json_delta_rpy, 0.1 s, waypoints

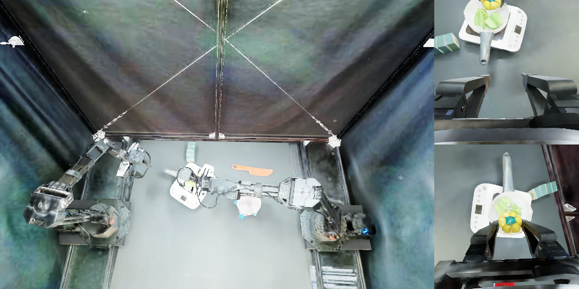R 172 83 88, 33 37 -87, 92 -35 21, 47. L 197 299 140, -19 -60 -77, -96 29 1, 44. Camera -203 10 1237, 44 -1 -90, 2 -100 2

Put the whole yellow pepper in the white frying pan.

{"right": {"position": {"x": 7.6, "y": 1.6, "z": 2.5}, "rotation": {"roll": 1.1, "pitch": -0.2, "yaw": -0.6}, "grip": 0.05}, "left": {"position": {"x": -0.8, "y": 0.7, "z": -1.0}, "rotation": {"roll": -0.1, "pitch": 0.0, "yaw": -0.1}, "grip": 0.74}}
